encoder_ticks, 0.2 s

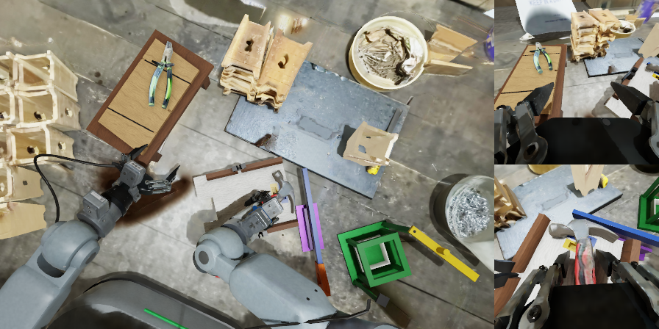R joints -6 67 -81 93 118 37 76, 434 -119 131, 49 -28 -83, -51 -86 -1, 51. L joints 92 -76 -27 -116 -11 29 1, 422 200 231, 81 -13 -57, -16 -99 1, 101. Camera 423 -39 1003, 8 4 -100, 41 -91 0
1975,2806,1130,3102,3394,2463,2915,51,3094,1185,1736,734,1927,2378,2056,101

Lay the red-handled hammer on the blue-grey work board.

1970,2804,1136,3091,3398,2450,2907,9,3094,1185,1736,734,1927,2378,2056,101
